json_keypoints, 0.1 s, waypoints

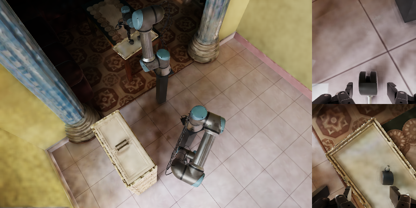R 151 -762 681, 1 0 -100, -30 -95 0, 72. L 159 485 58, 13 -35 -93, -96 18 -20, 63. Camera 540 727 2162, -19 -41 -89, -91 42 0
{"right": {"points": [150.6, -761.7, 801.2, 165.1, -718.0, 681.3, 137.3, -805.7, 681.2]}, "left": {"points": [144.3, 526.3, 169.6, 119.3, 492.1, 49.9, 199.3, 477.0, 66.3]}}

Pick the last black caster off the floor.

{"right": {"points": [150.6, -761.9, 801.2, 165.2, -717.9, 681.3, 137.3, -805.8, 681.1]}, "left": {"points": [147.7, 516.3, 143.6, 123.1, 481.8, 24.0, 202.9, 466.8, 40.6]}}
